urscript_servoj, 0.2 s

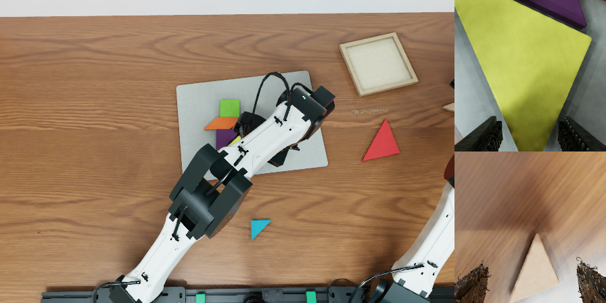R joints -28 145 130 -59 4 19, 480 -532 47, 20 -21 -96, -75 -66 -2, 51. L joints -45 140 118 -75 -17 -113, 352 -25 34, 13 30 -95, 93 -38 0, 33. Camera 31 35 895, 34 3 -94, 0 -100 -3
servoj([-0.4817, 2.5385, 2.2690, -1.0248, 0.0686, 0.3297]) # right
rq_move(104) # right
servoj([-0.7908, 2.4472, 2.0634, -1.3057, -0.2909, -1.9764]) # left
rq_move(159) # left

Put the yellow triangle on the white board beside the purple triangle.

servoj([-0.7848, 2.4819, 2.0822, -1.3130, -0.2862, -1.9707]) # left
rq_move(200) # left
